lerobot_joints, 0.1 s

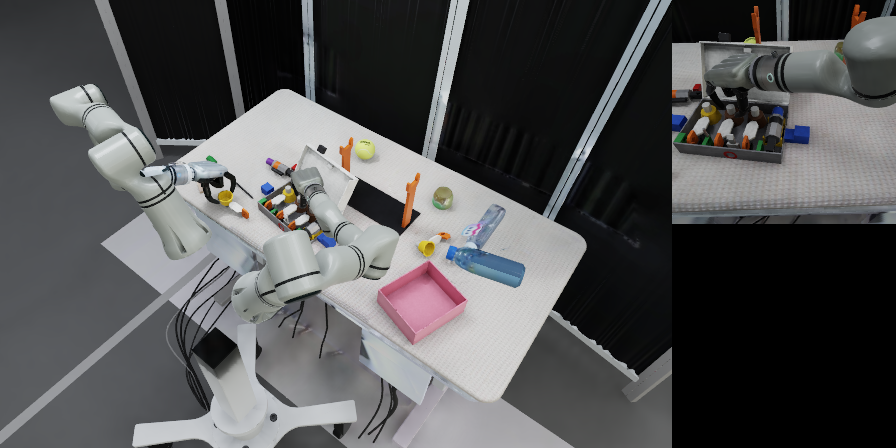R joints 63 -116 43 -66 -43 12 -79, 395 143 40, -26 30 -92, 51 85 14, 35, tips -17 94 113, -33 124 135, -29 87 77, -41 86 60, -60 81 54. L joints -13 -66 6 -111 69 65 18, 259 324 44, 1 -63 -78, 100 2 -1, 50, tips 19 89 119, 43 129 141, 36 84 80, 49 85 63, 64 81 53. Camera -328 -574 1150, 50 40 -77, 63 -78 0
{"right_j1.pos": 63.3, "right_j2.pos": -116.5, "right_j3.pos": 43.1, "right_j4.pos": -66.1, "right_j5.pos": -43.5, "right_j6.pos": 11.9, "right_j7.pos": -78.6, "right_grip.pos": 34, "right_thumb_x.pos": -17.2, "right_thumb_y.pos": 94.3, "right_thumb_z.pos": 113.4, "right_index_x.pos": -32.6, "right_index_y.pos": 124.4, "right_index_z.pos": 134.9, "right_middle_x.pos": -28.6, "right_middle_y.pos": 86.9, "right_middle_z.pos": 77.5, "right_ring_x.pos": -40.9, "right_ring_y.pos": 86.0, "right_ring_z.pos": 60.1, "right_little_x.pos": -59.9, "right_little_y.pos": 80.9, "right_little_z.pos": 54.4, "left_j1.pos": -13.4, "left_j2.pos": -66.2, "left_j3.pos": 5.5, "left_j4.pos": -110.6, "left_j5.pos": 68.7, "left_j6.pos": 65.0, "left_j7.pos": 17.8, "left_grip.pos": 49, "left_thumb_x.pos": 19.4, "left_thumb_y.pos": 88.7, "left_thumb_z.pos": 119.4, "left_index_x.pos": 42.6, "left_index_y.pos": 129.5, "left_index_z.pos": 141.0, "left_middle_x.pos": 35.6, "left_middle_y.pos": 84.3, "left_middle_z.pos": 80.5, "left_ring_x.pos": 48.6, "left_ring_y.pos": 85.3, "left_ring_z.pos": 63.4, "left_little_x.pos": 64.2, "left_little_y.pos": 81.1, "left_little_z.pos": 53.3}

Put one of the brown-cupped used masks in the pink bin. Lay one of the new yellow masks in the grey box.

{"right_j1.pos": 63.3, "right_j2.pos": -116.5, "right_j3.pos": 43.1, "right_j4.pos": -66.1, "right_j5.pos": -43.4, "right_j6.pos": 11.9, "right_j7.pos": -78.6, "right_grip.pos": 31, "right_thumb_x.pos": -17.0, "right_thumb_y.pos": 94.8, "right_thumb_z.pos": 112.7, "right_index_x.pos": -32.7, "right_index_y.pos": 124.9, "right_index_z.pos": 135.0, "right_middle_x.pos": -28.6, "right_middle_y.pos": 86.9, "right_middle_z.pos": 77.5, "right_ring_x.pos": -40.9, "right_ring_y.pos": 86.0, "right_ring_z.pos": 60.1, "right_little_x.pos": -59.9, "right_little_y.pos": 80.9, "right_little_z.pos": 54.4, "left_j1.pos": -13.3, "left_j2.pos": -67.8, "left_j3.pos": 5.3, "left_j4.pos": -109.5, "left_j5.pos": 68.4, "left_j6.pos": 65.4, "left_j7.pos": 18.5, "left_grip.pos": 57, "left_thumb_x.pos": 19.3, "left_thumb_y.pos": 89.0, "left_thumb_z.pos": 119.0, "left_index_x.pos": 42.6, "left_index_y.pos": 128.7, "left_index_z.pos": 140.9, "left_middle_x.pos": 35.6, "left_middle_y.pos": 84.3, "left_middle_z.pos": 80.5, "left_ring_x.pos": 48.6, "left_ring_y.pos": 85.3, "left_ring_z.pos": 63.4, "left_little_x.pos": 64.2, "left_little_y.pos": 81.1, "left_little_z.pos": 53.3}
